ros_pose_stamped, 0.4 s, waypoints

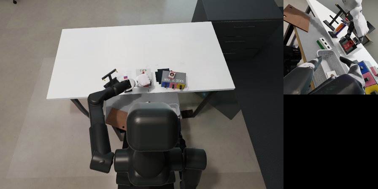R 294 -120 115, 66 71 -24, 66 -41 63, 37, tips 1 89 169, 0 145 180, -12 94 122, -29 102 125, -45 106 121. L 562 -10 105, 42 -3 -91, 20 -97 13, 51, tips -3 98 159, -3 170 161, 11 110 106, 31 106 108, 49 108 108. Camera -92 20 1174, 46 0 -89, -2 -100 -1
right_pose: {position: {x: 0.2942, y: -0.1200, z: 0.1147}, orientation: {x: -0.570, y: -0.544, z: -0.614, w: 0.035}}
right_gripper: {position: 0.0373}
right_thumb: {thumb_x: 0.0009, thumb_y: 0.0894, thumb_z: 0.1688}
right_index: {index_x: 0.0000, index_y: 0.1452, index_z: 0.1796}
right_middle: {middle_x: -0.0122, middle_y: 0.0940, middle_z: 0.1222}
right_ring: {ring_x: -0.0290, ring_y: 0.1019, ring_z: 0.1249}
right_little: {little_x: -0.0455, little_y: 0.1056, little_z: 0.1207}
left_pose: {position: {x: 0.5618, y: -0.0096, z: 0.1047}, orientation: {x: 0.970, y: 0.115, z: 0.210, w: 0.042}}
left_gripper: {position: 0.0511}
left_thumb: {thumb_x: -0.0031, thumb_y: 0.0976, thumb_z: 0.1591}
left_index: {index_x: -0.0029, index_y: 0.1702, index_z: 0.1615}
left_middle: {middle_x: 0.0113, middle_y: 0.1098, middle_z: 0.1062}
left_ring: {ring_x: 0.0307, ring_y: 0.1060, ring_z: 0.1080}
left_little: {little_x: 0.0492, little_y: 0.1083, little_z: 0.1078}

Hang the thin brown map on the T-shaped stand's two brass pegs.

right_pose: {position: {x: 0.2772, y: -0.0279, z: 0.0816}, orientation: {x: -0.415, y: -0.704, z: -0.575, w: -0.034}}
right_gripper: {position: 0.0337}
left_pose: {position: {x: 0.5320, y: 0.0015, z: 0.1370}, orientation: {x: 0.972, y: 0.157, z: 0.154, w: 0.082}}
left_gripper: {position: 0.0544}
left_thumb: {thumb_x: -0.0031, thumb_y: 0.0982, thumb_z: 0.1590}
left_index: {index_x: -0.0029, index_y: 0.1698, index_z: 0.1615}
